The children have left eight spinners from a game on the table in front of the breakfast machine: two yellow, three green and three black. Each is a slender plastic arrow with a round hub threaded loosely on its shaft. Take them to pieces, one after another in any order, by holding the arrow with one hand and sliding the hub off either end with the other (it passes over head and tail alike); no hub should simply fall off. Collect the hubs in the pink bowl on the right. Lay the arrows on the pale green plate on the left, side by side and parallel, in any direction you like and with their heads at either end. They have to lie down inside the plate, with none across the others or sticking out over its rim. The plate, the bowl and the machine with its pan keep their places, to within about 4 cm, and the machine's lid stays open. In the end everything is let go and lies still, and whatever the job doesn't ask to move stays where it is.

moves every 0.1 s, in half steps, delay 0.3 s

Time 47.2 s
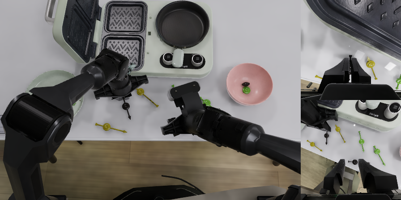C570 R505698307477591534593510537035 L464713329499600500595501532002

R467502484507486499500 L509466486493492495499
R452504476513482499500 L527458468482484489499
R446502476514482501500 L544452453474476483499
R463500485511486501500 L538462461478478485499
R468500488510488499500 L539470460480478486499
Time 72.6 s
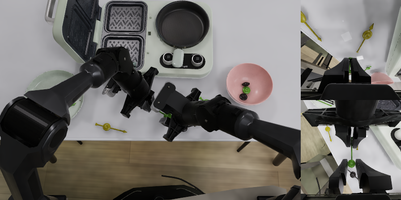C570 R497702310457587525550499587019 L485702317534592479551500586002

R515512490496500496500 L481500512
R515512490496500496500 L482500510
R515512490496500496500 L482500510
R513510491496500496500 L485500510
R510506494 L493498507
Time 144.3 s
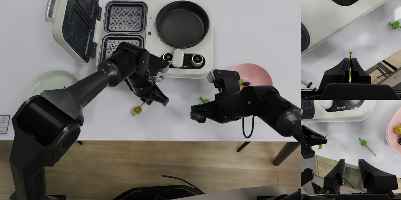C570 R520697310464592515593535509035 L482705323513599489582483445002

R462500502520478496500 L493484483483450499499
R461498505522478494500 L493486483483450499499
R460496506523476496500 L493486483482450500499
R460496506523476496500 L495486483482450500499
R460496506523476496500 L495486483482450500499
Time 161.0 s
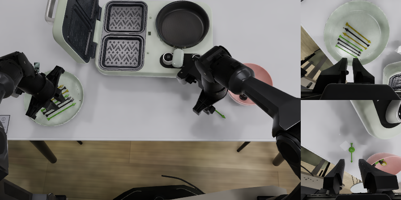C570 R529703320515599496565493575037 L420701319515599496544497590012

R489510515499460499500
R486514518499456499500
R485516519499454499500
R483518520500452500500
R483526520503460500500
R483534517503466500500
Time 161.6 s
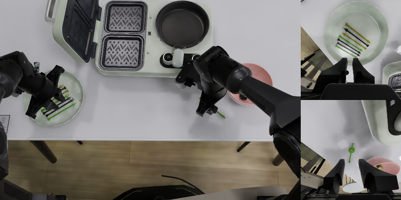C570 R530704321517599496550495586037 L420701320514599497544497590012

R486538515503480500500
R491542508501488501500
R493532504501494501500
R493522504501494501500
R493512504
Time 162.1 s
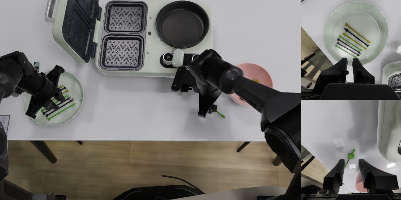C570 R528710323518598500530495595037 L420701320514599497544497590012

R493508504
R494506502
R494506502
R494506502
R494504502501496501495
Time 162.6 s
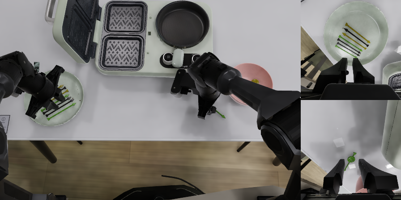C570 R528712323518598500530495595037 L420701320514599497544497590012

R496502501501498501495
hold
hold
hold
hold
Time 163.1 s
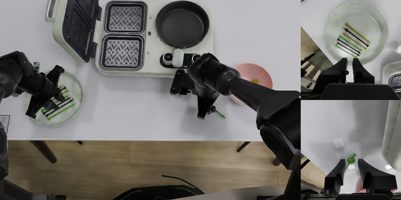C570 R528713324517598501528494596033 L420701320514599497544497590012

R500500500500500500480
R500500500500500500480
R500500500500500500489
R500500500500500500489
R500500500500500500489
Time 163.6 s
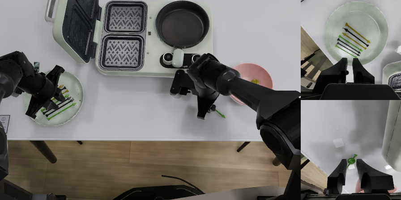C570 R528713324517598501528494596024 L420701320514599497544497590012

R493482498 L513500497504516496500
R488464495 L526498493507532493500
R471458488501506501490 L536500489512544492500
R454454482501510504490 L542502484512548489500
R456466483501528507490 L542504484513550491504
R464476484501542510490 L542502484513550491500
R472482487501550513490 L541502485515548492500
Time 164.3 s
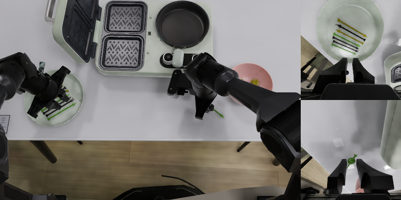C570 R524709322518598502527494596024 L424700319518598500560489580012

R474484489501554513490 L541502485515548492500
R474484491501554513490 L541504485516548491500
R474484491502554514490 L541504485516548491500
R472484490499554514490 L541504485517548493500
R471484491499556514490 L542504487517548493500
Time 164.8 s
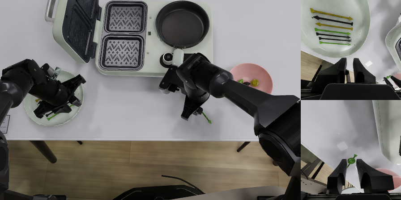C570 R518708320512599499553494584024 L433700316525597502582478553015

R469486492499556514490 L542502487520546493505
R468484494499556514490 L542502487520546493505
R466484495499554517490 L542502487520546493500
R463484495499554517490 L540504488520546493500
R463484495499554517490 L540504488522546494500
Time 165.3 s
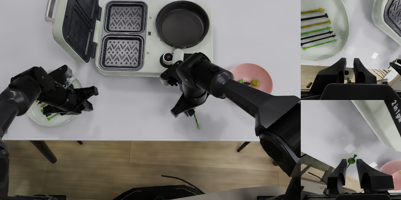C570 R515707318507600495577497564024 L440699314530595505592469524018

R463484495498556515490 L540504488522544494500
R465484494495556515490 L542502487522544494500
R465486494494556514490 L542502490524544494500
R465486494494554514490 L543502488524544494505
R463484495494554514490 L542502490524544494505
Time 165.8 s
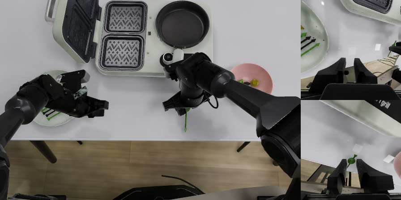C570 R510706316499600493595503530024 L449699311537592508592464485019

R463484495494554514490 L542502490526542496500
R462484493492554515490 L542502490526542496500
R462484493492556515490 L540502488526542496500
R462484493492556515490 L540502488529542496500
R464484492491554514490 L542502490529542496500
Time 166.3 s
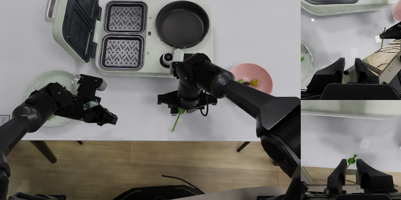C570 R506706314493599490600507497024 L457699309544589512580467451023

R464484492488554513490 L542502490529540496500
R464484492488554513490 L542502490529540496500
R462484493487554512490 L542502490530540498500
R465484494487552512490 L537500491527536497500
R466484495487546512490 L533500492524532497500
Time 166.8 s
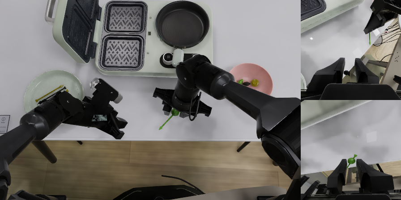C570 R502705313486598488594509466024 L465698307550586514562476426023

R468484497489540512490 L527500492520526498500
R473486497494528511490 L517502495513516499500
R476486497495524510490 L514502495510512499500
R476486497494524508490 L514502495510512499500
R476484497492526509490 L519502494513516499500
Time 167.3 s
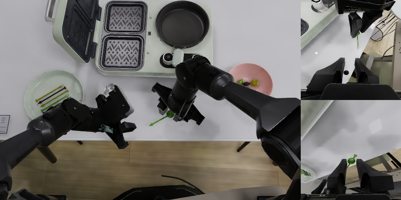C570 R498705312480597485580507441024 L472698306554582517543491410023

R475484498492528509490 L519502494513516499500
R475484498492526509490 L517502495511516498500
R479484500495518510490 L510504496507510499500
R482486500498512510490 L506504498
R483486502498510510490 L503506497
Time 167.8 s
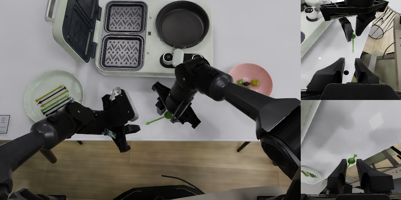C570 R496705311478596485571505430024 L475697305557580519532500405023

R483486502499508508490 L502506496
R483486502498508507490 L502506496
R486486502498506507490 L502506496
R490488504500504506490 L501504499
R493492504 L501504499
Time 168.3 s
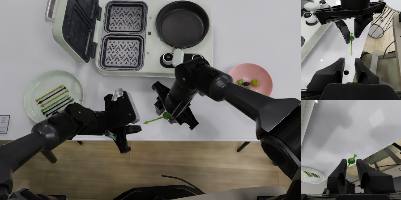C570 R496704311476596484569505428024 L476697305557580519530502405023

R497494503 L501504499
R498498504 L500504497
hold
hold
hold
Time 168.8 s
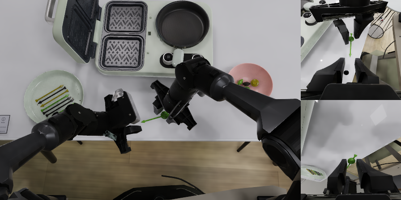C570 R494703311473595484567507426024 L476698305557580519530501405023

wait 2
L524510508499500499500
L544518517
L540512518
L537506523503496497500
L537506523
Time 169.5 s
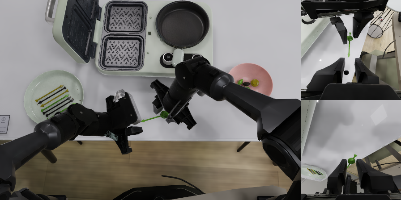C570 R494703311473595485567507426024 L479700304557580517529499404023

L529502520
L520496517
L513492512
L509490510
L508490509
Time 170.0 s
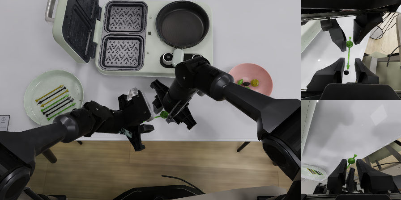C570 R494703311473595485567507426024 L484703307557580517531498405023

L505488509
L505488509
L505488509
L505488509504502499477
L504490507504502499477
L501492504501500499491
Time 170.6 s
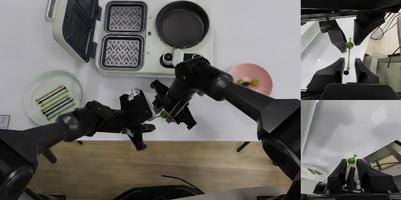C570 R494703311473595485567507426024 L485703307557580518531498405023

L500496500
L500496500
L501496499
R504502499 L496492501499500508499
R508502501 L491488502496500517499
R514504501 L487490501498500515499
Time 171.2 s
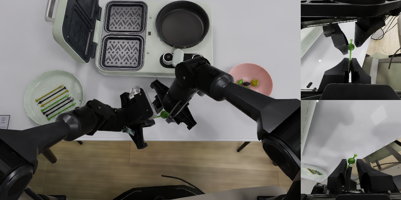C570 R494703311473595485567507426024 L485703308557580519531500405002

R521506503 L483492499499500508499
R524506503 L482494495
R525506504 L482494495
R527506503 L482496495
R527508503 L481498493
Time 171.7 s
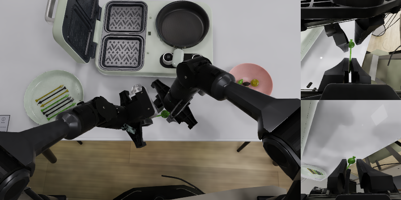C570 R494703311472595485568508427024 L484702308552584517530500405002

R527506503 L481498493
R524504503 L482500495
R520502501 L486500496
R513502499 L490502498
R510500496 L493504498
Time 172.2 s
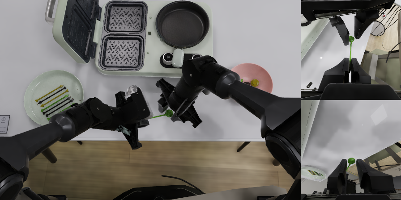C570 R498704312472595484567507427024 L481700307552584517530500405002

R509498498 L493506498
R509498498 L493506498
R506498498 L493506498
R504500499 L494506500
L496504501
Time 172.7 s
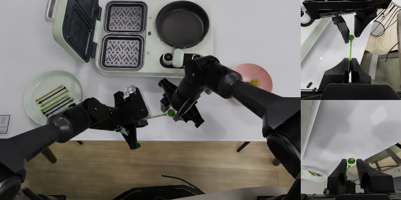C570 R499704312473595484567507426024 L481700307552584517530500405002

hold
hold
hold
hold
R522494507502500496490 L472500511499496501499
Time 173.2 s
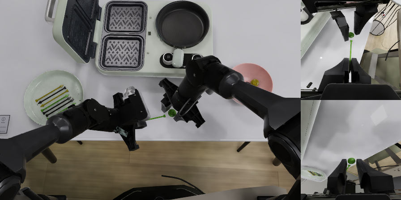C570 R499704312473595484567507426024 L480701306552584516529500404002

R542488514505500493490 L447500518497494500499
R557482519505500490490 L428500524496492498499
R561482518505498490490 L425500518493496498499
R561482518502498490490 L428500516493498498499
R561482518502498490490 L427498514493498498499
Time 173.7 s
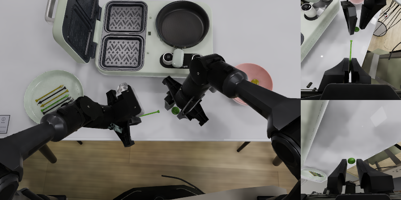C570 R503703314474596487567508426024 L474700309551584519534500406002

R563482517503500489490 L426500513493498498499
R563480519505500490490 L427502511492498497499
R562482522505498490490 L428500513493500495499
R564484521505498490490 L430500514493500495499
R562486522506498489490 L430502517492498497499
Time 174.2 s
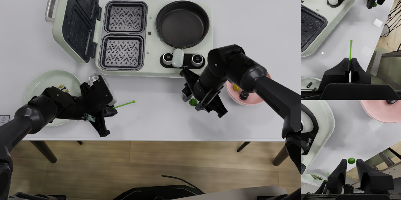C570 R515699319479597491567507426024 L457700315550584521541498409002

R562486525506498489490 L430504517490498495499
R564492526506498489490 L431506516489498494499
R565494528505498490490 L431504516489498494499
R565496531506500489490 L433504514489498494499
R565496531506500489490 L433504514491498492499
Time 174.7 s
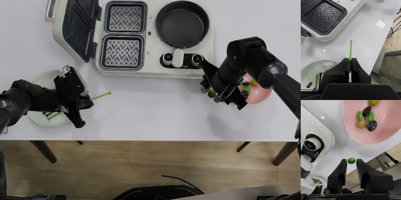C570 R529695324485599496567507426024 L438699322549584524547497412002

R563498532506498489490 L433502514491498492499
R565498534506498489490 L434502513489498491499
R566498535508498488490 L434500513489498491499
R567500534508498488490 L435500515489498491499
R565506534506498489490 L437504513489498491499
